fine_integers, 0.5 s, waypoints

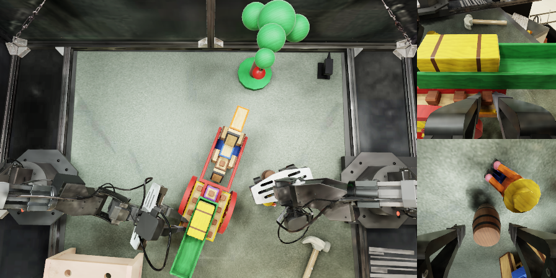R 31 -168 49, 16 6 -98, -34 94 0, 57. L -89 63 103, -30 -82 -49, -94 34 -1, 11. Camera 14 -3 861, 15 1 -99, 1 -100 0
3098,-16807,4855,-5150,29224,519,5710,-8873,6345,10259,12431,-17846,7302,1120

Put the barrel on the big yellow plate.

3203,-16867,4808,-5024,29239,471,1542,-8830,6385,10227,12303,-17855,7365,0
